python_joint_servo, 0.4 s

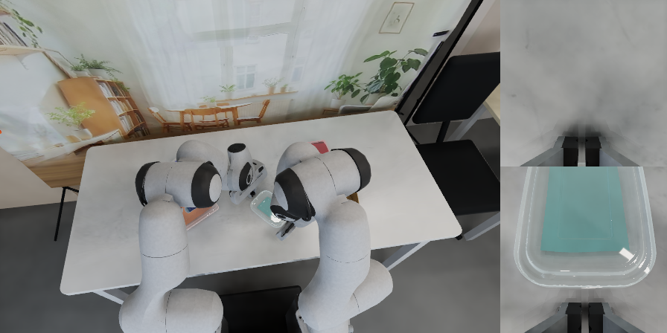R joints 18 25 -2 -147 126 171 -107, 344 -172 12, 19 18 -97, 68 -73 0, 5. L joints -6 40 -18 -118 -3 149 -15, 496 -27 12, -20 -17 -97, 68 -74 -1, 5. Camera -131 20 1182, 55 -4 -83, -10 -99 -2
right.servo_j([0.306, 0.430, -0.031, -2.568, 2.205, 2.986, -1.871])
right.gripper.move(0.005)
left.servo_j([-0.098, 0.701, -0.322, -2.056, -0.052, 2.603, -0.262])
left.gripper.move(0.005)

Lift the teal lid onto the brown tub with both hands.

right.servo_j([0.288, 0.442, 0.010, -2.536, 2.162, 3.012, -1.811])
right.gripper.move(0.008)
left.servo_j([-0.121, 0.694, -0.324, -2.068, -0.063, 2.616, -0.282])
left.gripper.move(0.007)
